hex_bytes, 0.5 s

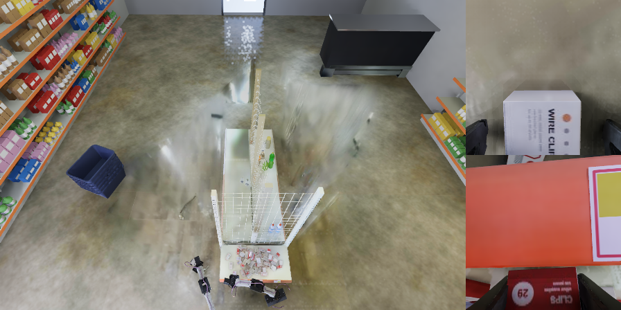R 20 2683 430, 7 85 53, -99 2 10, 39. L -411 2817 546, -29 95 15, 49 1 87, 75. Camera 2831, 0 79 61, 100 0 0

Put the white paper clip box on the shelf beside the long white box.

8187F4823800800800FFF8047FF7FC80080080027D
